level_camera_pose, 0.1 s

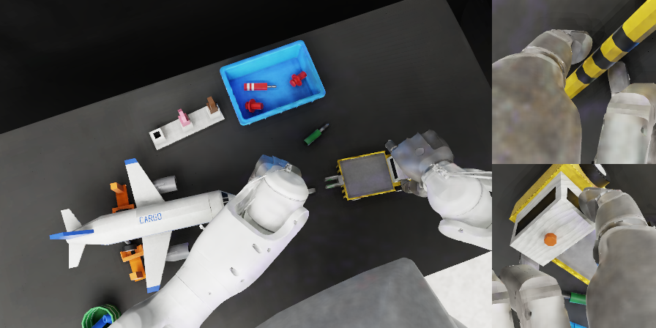R 319 924 185, 21 98 5, 23 1 -97, 50, tips -48 -69 198, -44 -131 198, -19 -80 96, 0 -82 92, 20 -87 81. L 75 981 131, -6 95 -31, -6 31 95, 22, tips -41 85 194, -40 115 196, -17 78 100, 1 80 93, 21 83 84. Camera 998, 0 98 20, 100 0 0
R580731296521598505523501403050t500500500i500500500m500500500r500500500l500500500 L519745283494595469494531595022t500500500i500500500m500500500r500500500l500500500

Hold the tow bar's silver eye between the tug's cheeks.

R580731296521598506523501403003 L519745283494595469494530595012t502504498i502495498
